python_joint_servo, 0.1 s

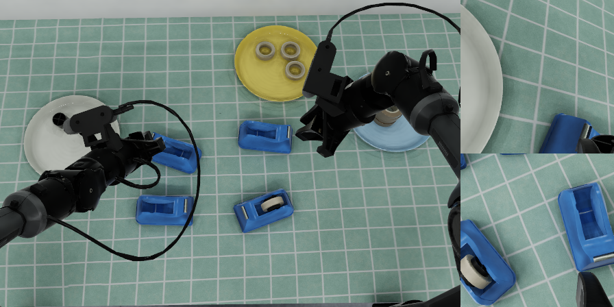R joints 8 97 -64 33 55 -80, 322 -160 129, 11 49 -86, 92 -37 -9, 23. L joints -28 85 -33 -28 -8 -14, 317 131 91, 66 -25 -71, 9 -91 40, 25. Camera -1 0 858, 35 -3 -93, -3 -100 3
right.servo_j([0.137, 1.696, -1.119, 0.568, 0.963, -1.400])
right.gripper.move(0.023)
left.servo_j([-0.494, 1.479, -0.577, -0.484, -0.133, -0.240])
left.gripper.move(0.025)

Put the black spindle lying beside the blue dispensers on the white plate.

right.servo_j([0.179, 1.643, -1.083, 0.504, 0.988, -1.478])
right.gripper.move(0.022)
left.servo_j([-0.462, 1.453, -0.473, -0.564, -0.300, -0.154])
left.gripper.move(0.022)
